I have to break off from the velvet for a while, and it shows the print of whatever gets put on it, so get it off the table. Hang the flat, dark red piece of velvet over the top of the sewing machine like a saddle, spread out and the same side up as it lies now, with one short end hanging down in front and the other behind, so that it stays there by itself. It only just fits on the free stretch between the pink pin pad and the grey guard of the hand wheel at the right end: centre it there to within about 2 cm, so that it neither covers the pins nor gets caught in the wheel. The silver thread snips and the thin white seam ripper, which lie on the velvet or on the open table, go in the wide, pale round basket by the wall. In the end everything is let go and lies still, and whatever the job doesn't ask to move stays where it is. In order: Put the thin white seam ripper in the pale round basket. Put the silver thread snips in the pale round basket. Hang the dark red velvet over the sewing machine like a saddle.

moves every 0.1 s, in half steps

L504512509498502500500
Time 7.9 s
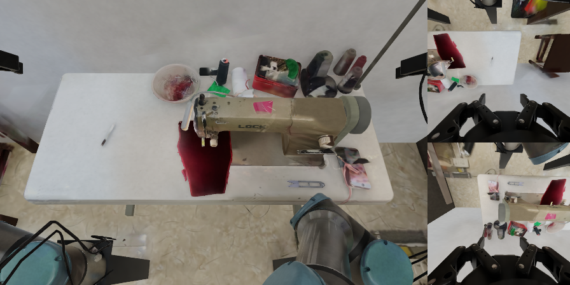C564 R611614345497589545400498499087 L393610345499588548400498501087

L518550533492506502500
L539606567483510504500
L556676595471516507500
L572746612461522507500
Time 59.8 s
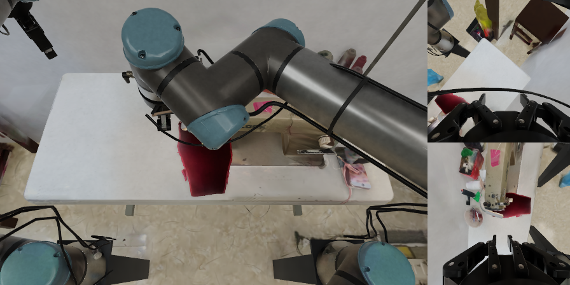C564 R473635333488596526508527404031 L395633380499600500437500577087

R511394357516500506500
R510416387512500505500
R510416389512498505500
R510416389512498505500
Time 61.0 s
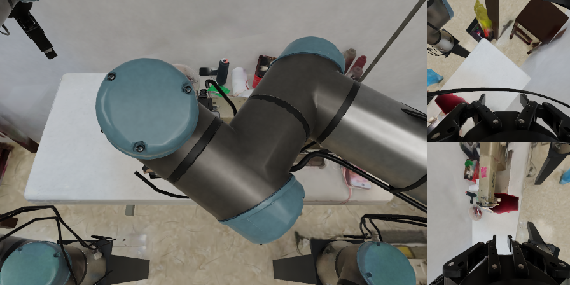C564 R475616306483592535507537407031 L395633380499600500437500577087

R501496498
hold
hold
hold
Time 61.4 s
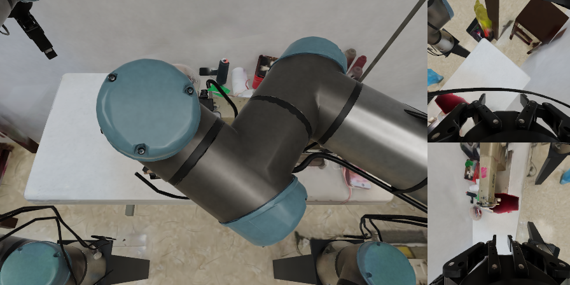C564 R475615306483592536507537407031 L395633380499600500437500577087

hold
R499516504
R496556517496500499500
R493616532489500498500
R497686546484498500500
R509750553478498501500
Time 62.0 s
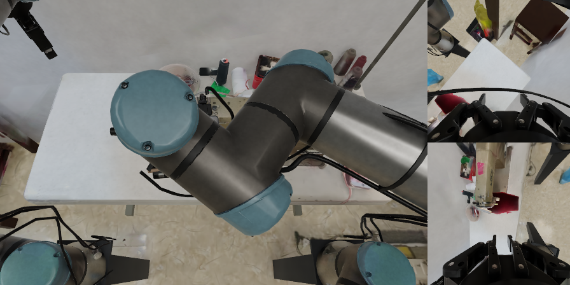C564 R475627309483593533507534406031 L395633380499600500437500577087

R512712542482498500500
R532746538480498503500
R553768524477498506500
R549718515481498505500
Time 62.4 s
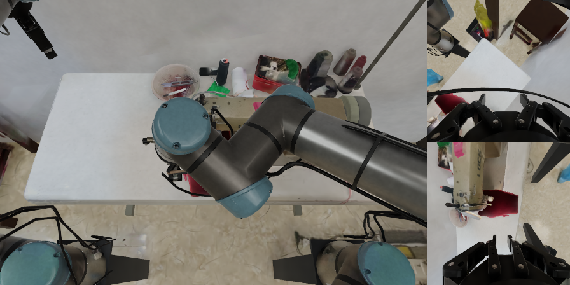C564 R478656314482595524508526404031 L395633380499600500437500577087

R568738500479498507500
R584738482477500508500
R571688481483500506500
R582686466482500509500
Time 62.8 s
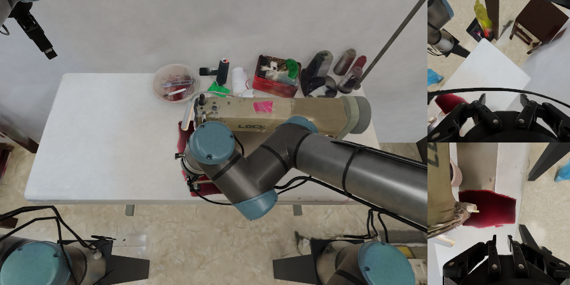C564 R486683313479596516507518402031 L395633380499600500437500577087

R583668453483500508500
R582650447484500510500
R568618451487500507500
R547578464491500506500
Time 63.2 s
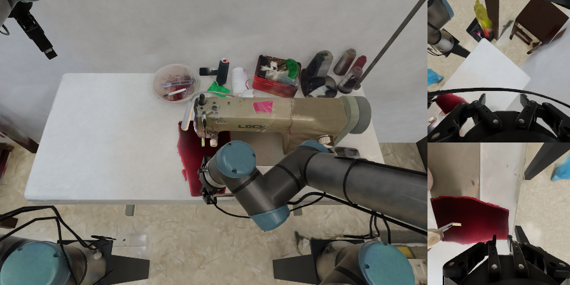C564 R495701308475596510507512401031 L395633380499600500437500577087

R527546477495500503500
R516524488
R507514494
R503508497
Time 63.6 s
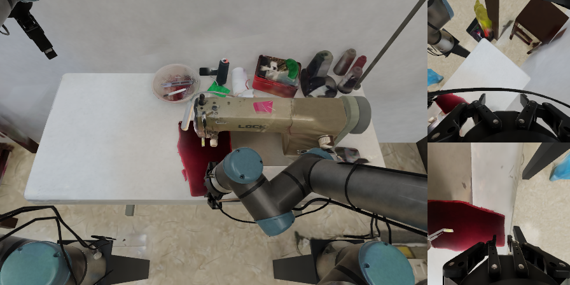C564 R498705306474596509507511401031 L395633380499600500437500577087

R501504498
hold
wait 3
R499504502496500501500
R499508502492502500500
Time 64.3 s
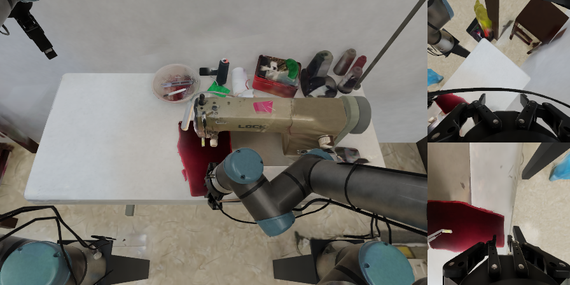C564 R498706306474596508507510401031 L395633380499600500437500577087

R499512502490502500500
R497512505490502500500
R499512502490502500500
R499512502490502500500
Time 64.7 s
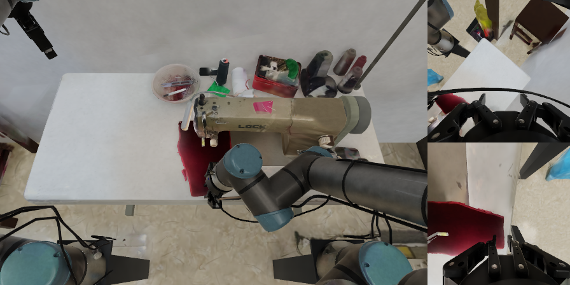C564 R498707306474597504506506400031 L395633380499600500437500577087

R499510502492502500500
R499508502494502499500
R499508502
R499508502496500501500
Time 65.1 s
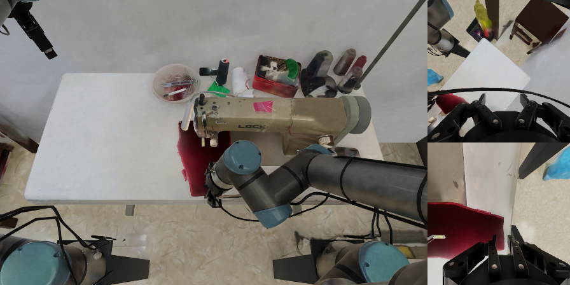C564 R498709306474597501505503400031 L395633380499600500437500577087

R499508502
R499506502496500501500
R499506502
R499506502
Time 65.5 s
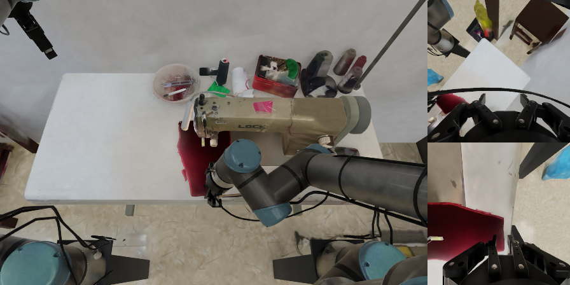C564 R498710306474597500505501400031 L395633380499600500437500577087

R499506502
R499506502
R499506502
R499506502
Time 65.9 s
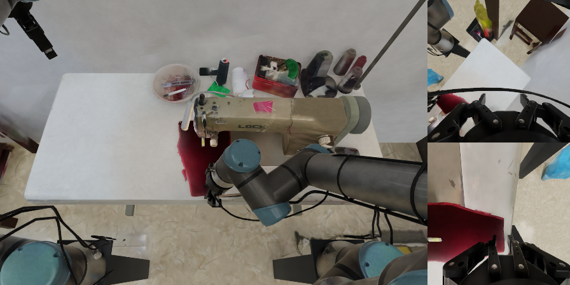C564 R498711306474597499505501400031 L395633380499600500437500577087

R499506502
R499506502
R500504500498500500469
R500502500498500500469
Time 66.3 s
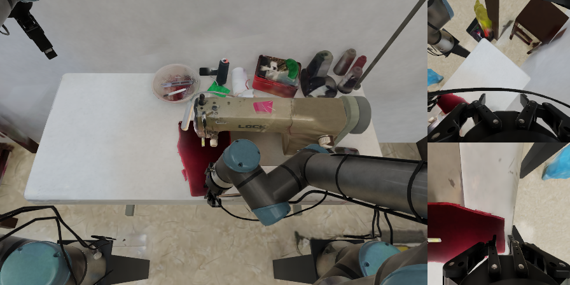C564 R498711306474597499505500400031 L395633380499600500437500577087

R500502500498500500469
hold
R500500500500500498476
R500500502500500498490
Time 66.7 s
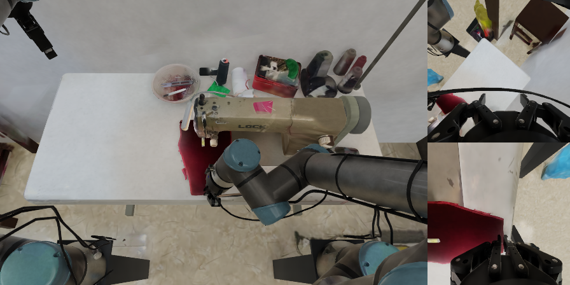C564 R498712306474596498505500400009 L395633380499600500437500577087

R500500502500500498492
R500500502500500500492
R500500500500500500492
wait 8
R500496498
R501492498
R500482492
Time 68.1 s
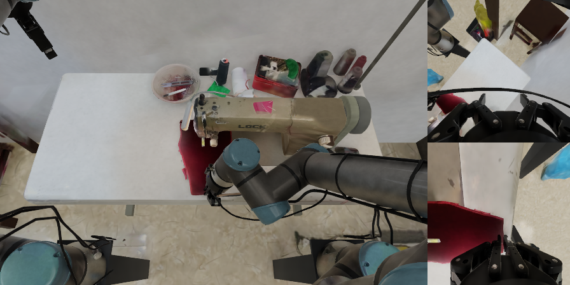C564 R498711306474597498505500400009 L395633380499600500437500577087

R501472487
R500464475
R500458467
R500454459
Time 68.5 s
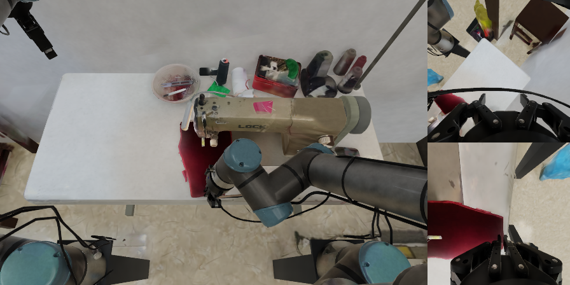C564 R498707304474597498505499400009 L395633380499600500437500577087

R503452452
R502452448
R503452446
R503452444
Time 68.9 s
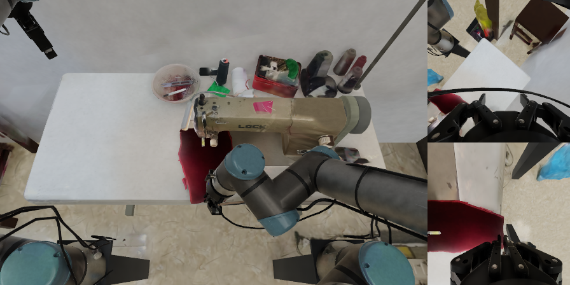C564 R498702298474597498505499400009 L395633380499600500437500577087

R503452444
R503452444
R503452444
R503452444
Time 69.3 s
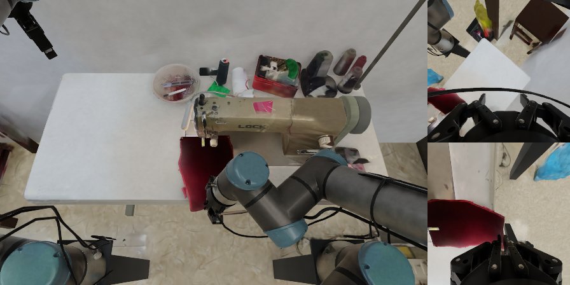C564 R498696291474597498505499400009 L395633380499600500437500577087

R503450444
R504448448
R502444450
R501432463
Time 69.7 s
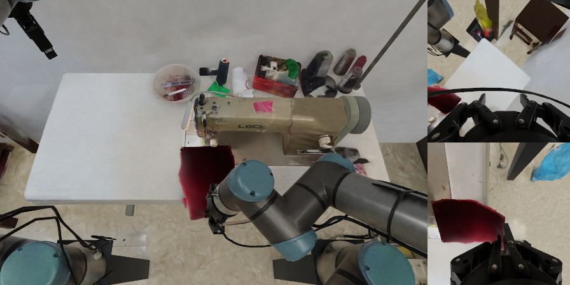C564 R499690284474597498505499400009 L395633380499600500437500577087

R500422473
R499426486
R498434492
R500452498
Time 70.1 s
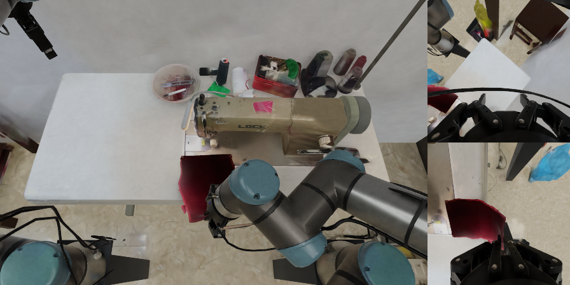C564 R499682282474597498505499400009 L395633380499600500437500577087

R500470500
R500482500
R498490500
R498494500
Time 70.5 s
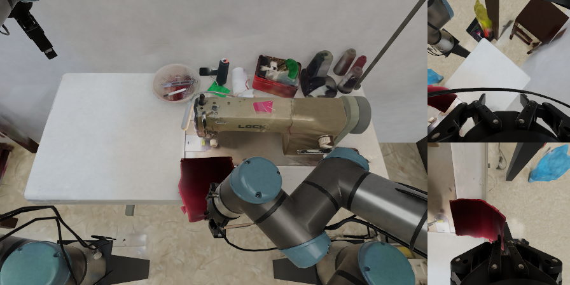C564 R499680282474597498505499400009 L395633380499600500437500577087

R498494500
R498496500
hold
hold
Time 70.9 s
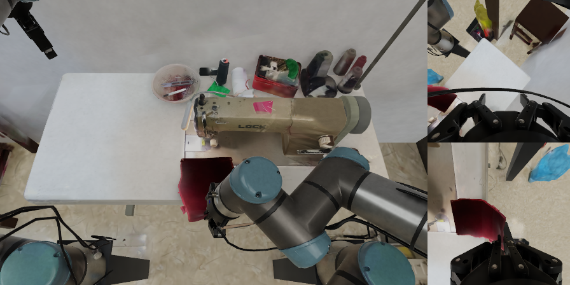C564 R499679282474597498505499400009 L395633380499600500437500577087

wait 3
R501492506
R500484510
R501462522
R502440533
R503416545
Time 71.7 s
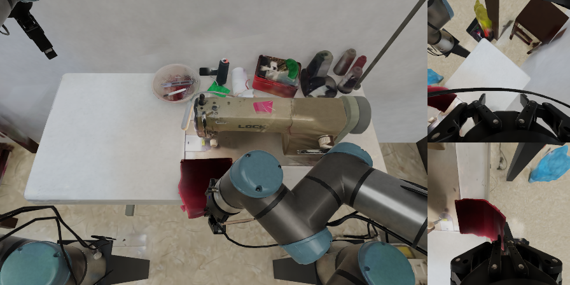C564 R499675284474597498505500400009 L395633380499600500437500577087

R503396557
R506384568
R508376576
R511374586
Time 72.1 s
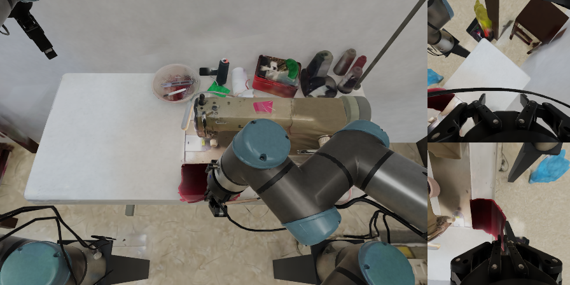C564 R499662292474597498505500400009 L395633380499600500437500577087

R512374594
R518374599
R523376602
R542380597
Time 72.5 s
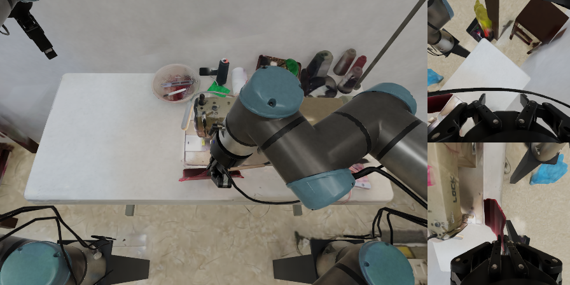C564 R501646303474597498505500400009 L395633380499600500437500577087

R557382591
R582386583
R600390574
R618392564
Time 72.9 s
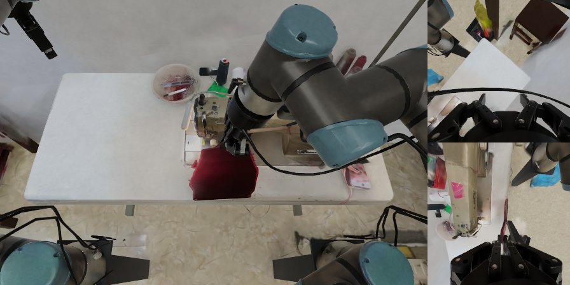C564 R510633314474597498505500400009 L395633380499600500437500577087

R629392555500502500492
R636394543
R642394535500504500492
R645396529500506500492
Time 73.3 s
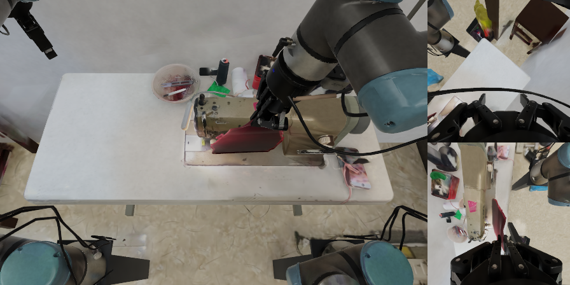C564 R526620320475597498504500400009 L395633380499600500437500577087

R646396524500506500492
R646396524500506500492
R643396523500506500492
R639396530
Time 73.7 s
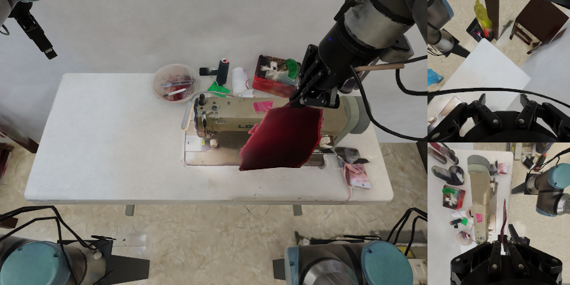C564 R544607323475597499502500400009 L395633380499600500437500577087

R635398537500504502492
R624400552
R615402567
R600404581
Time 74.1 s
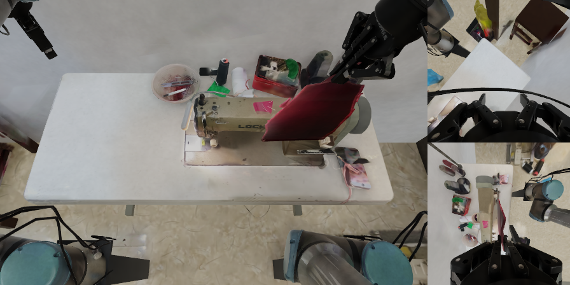C564 R559595329474597500500500400009 L395633380499600500437500577087

R586406590
R568408601
R553412607
R536418605
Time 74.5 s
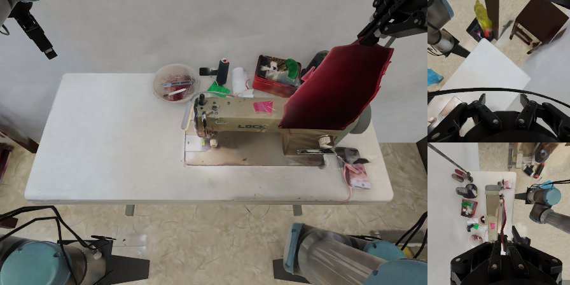C564 R567583341474597500500500400009 L395633380499600500437500577087

R524426601
R516442583
R510456566
R506472544
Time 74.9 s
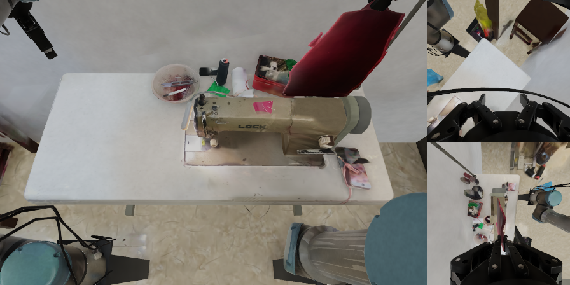C564 R570576351474597500500500400009 L395633380499600500437500577087

R504484526
R501492514
R501496506
R501498504
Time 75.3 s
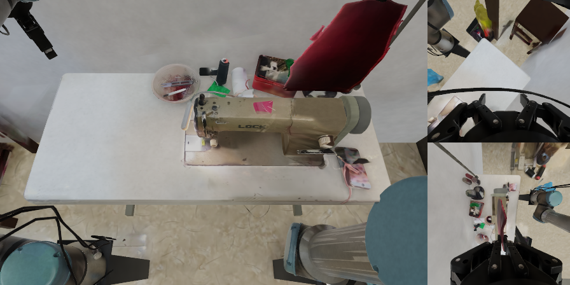C564 R570574353474597500500500400009 L395633380499600500437500577087

hold
R500518518
R504562559
R506620608
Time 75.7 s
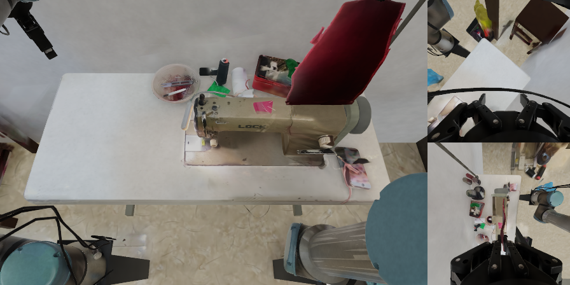C564 R571576356474597500500500400009 L395633380499600500437500577087

R502676644
R498702653
R497664616
R495636588
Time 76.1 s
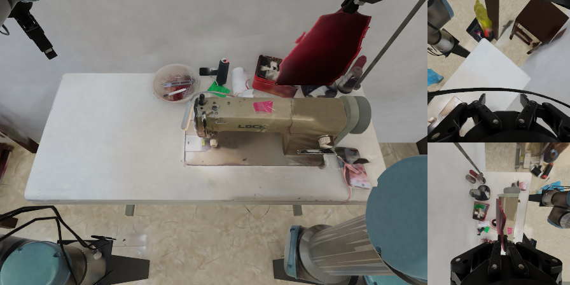C564 R571597373474597500500500400009 L395633380499600500437500577087

R496588550
R497554530
R497530515
R498516507
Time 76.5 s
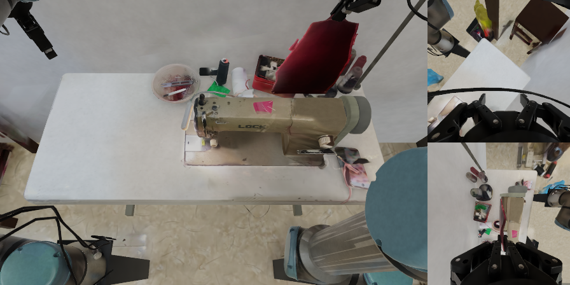C564 R571605378474597500500500400009 L395633380499600500437500577087

R499510502
R498506500
R498504500
hold
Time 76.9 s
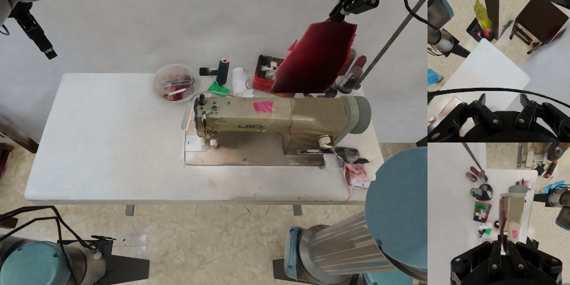C564 R570606378474597500500500400009 L395633380499600500437500577087

hold
hold
hold
hold
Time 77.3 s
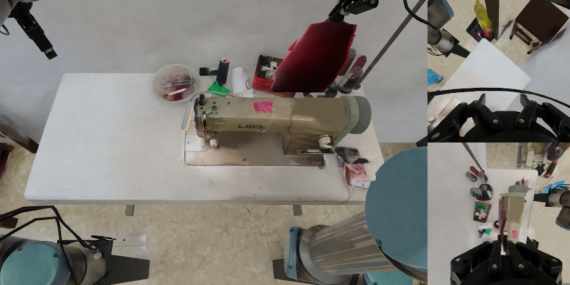C564 R570606378474597500500500400009 L395633380499600500437500577087

hold
hold
hold
hold
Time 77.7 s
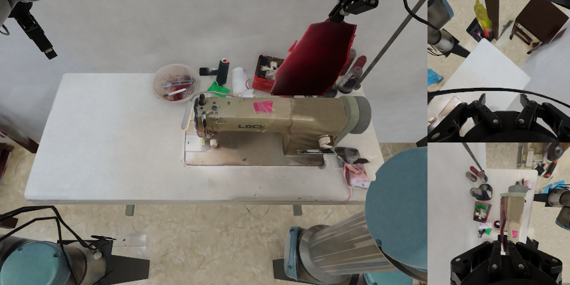C564 R570606378474596500500500400009 L395633380499600500437500577087

hold
hold
hold
hold
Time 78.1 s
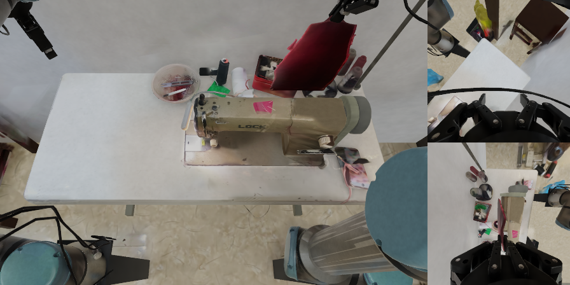C564 R570606378474597500500500400009 L395633380499600500437500577087

hold
hold
hold
hold
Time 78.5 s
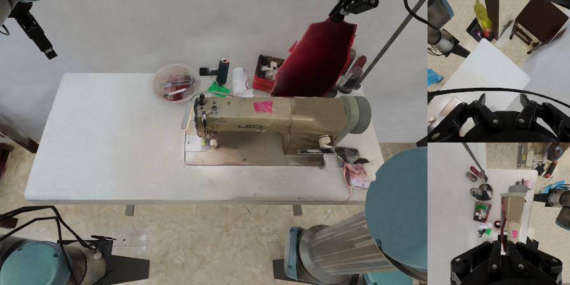C564 R570606378474597500500500400009 L395633380499600500437500577087

hold
hold
hold
hold
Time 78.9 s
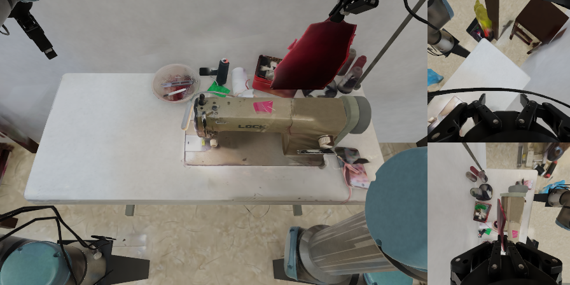C564 R570606378474597500500500400009 L395633380499600500437500577087

hold
hold
hold
hold
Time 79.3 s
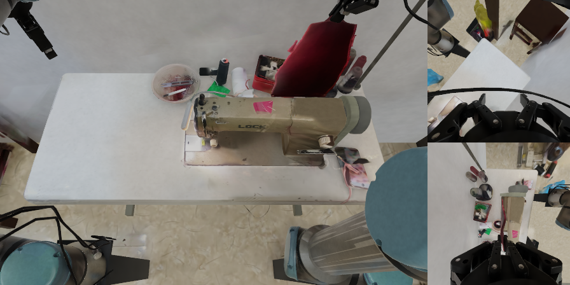C564 R570606378474597500500500400009 L395633380499600500437500577087

hold
hold
hold
hold
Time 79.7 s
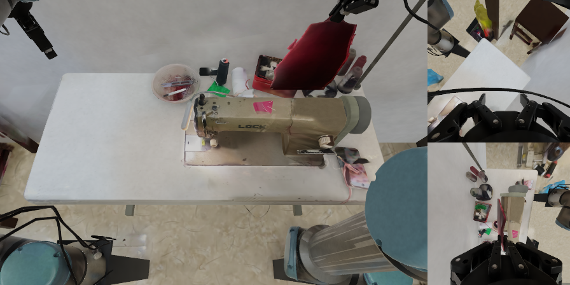C564 R570606378474597500500500400009 L395633380499600500437500577087

hold
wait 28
R501512496
R500522492
R501534487
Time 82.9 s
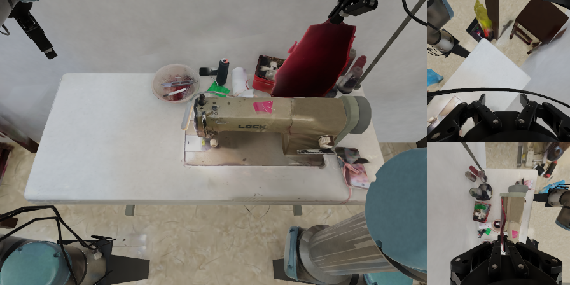C564 R570607378474596499500499400009 L395633380499600500437500577087

R501538485
R501542485
R501540485
R499536480
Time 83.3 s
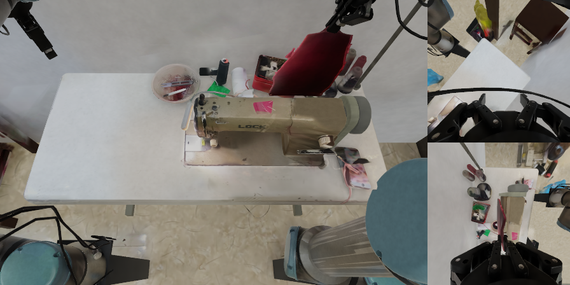C564 R570612376474596499500500400009 L395633380499600500437500577087

R500532473
R500530467
R501528463
R501528461
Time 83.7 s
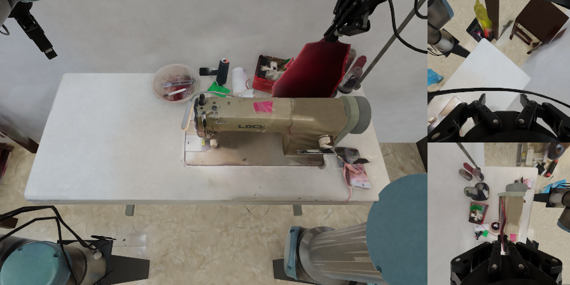C564 R570616372474596499500500400009 L395633380499600500437500577087

R500526459
R500526459
R500524459
R502522456
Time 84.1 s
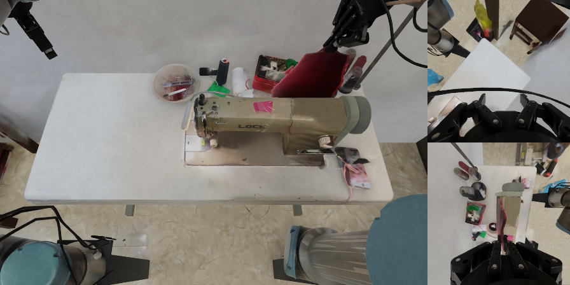C564 R570619367474596499500500400009 L395633380499600500437500577087

R501520454
R501518454
R501516454
R501516454
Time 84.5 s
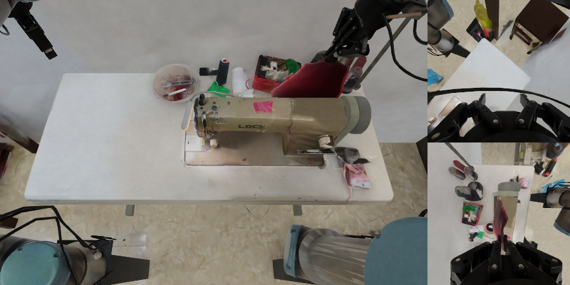C564 R570621362474596499500500400009 L395633380499600500437500577087

R501516452
R500514459
R500516459
R500518459
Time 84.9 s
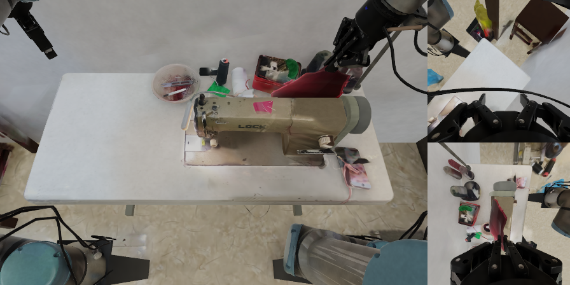C564 R570623356474596500500500400009 L395633380499600500437500577087

R500520459
R500522457
R500522457
R500524457
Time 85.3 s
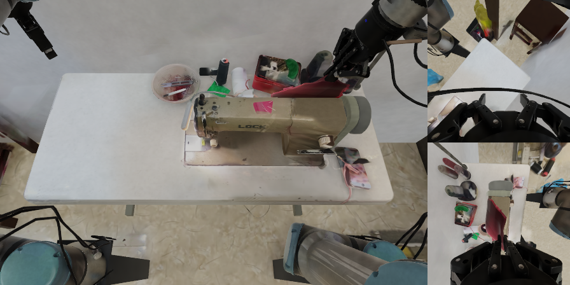C564 R570626351474596500500500400009 L395633380499600500437500577087

R500524457
R501520461
R501522461
R501522461
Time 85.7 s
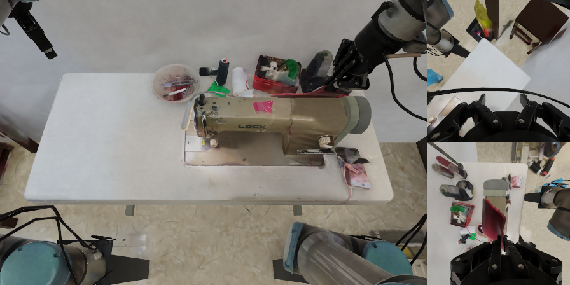C564 R570628346474596500500500400009 L395633380499600500437500577087

R501522461
R500524459
R500524459
R502524458
